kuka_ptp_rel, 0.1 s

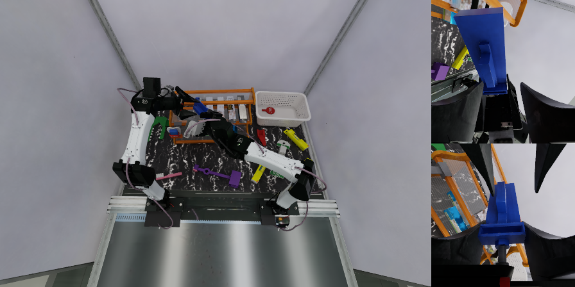R joints 60 93 87 -5 24 -55, 332 74 363, 80 57 -18, 42 -32 85, 58. L joints -5 94 108 -56 48 -66, 361 129 391, 45 -78 -44, 35 -30 89, 63. Camera -152 17 975, 49 2 -87, 3 -100 -1

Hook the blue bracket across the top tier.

R: PTP_REL {A1 0.07, A2 -0.07, A3 -0.27, A4 0.33, A5 0.09, A6 -0.20}
R: GRIP(17.3)
L: PTP_REL {A1 0.45, A2 -0.16, A3 0.29, A4 -0.60, A5 0.20, A6 0.22}
L: GRIP(63.8)
